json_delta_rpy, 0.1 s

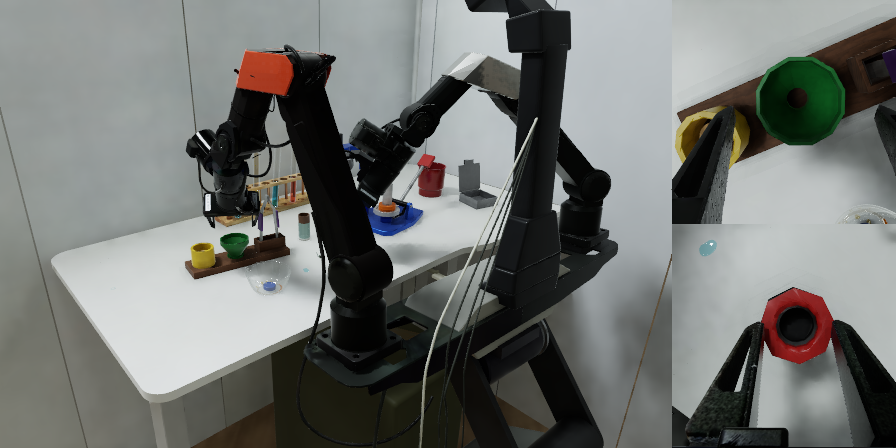R 283 116 94, 41 38 -83, 68 -74 0, 37. L 399 330 95, 52 -25 -81, -46 -89 -2, 75. Camera -496 756 501, 73 -57 -39, -61 -79 0

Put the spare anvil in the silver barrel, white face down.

{"right": {"position": {"x": 0.8, "y": -5.1, "z": 10.0}, "rotation": {"roll": 0.8, "pitch": -0.8, "yaw": -0.1}, "grip": 0.40}, "left": {"grip": 0.80}}
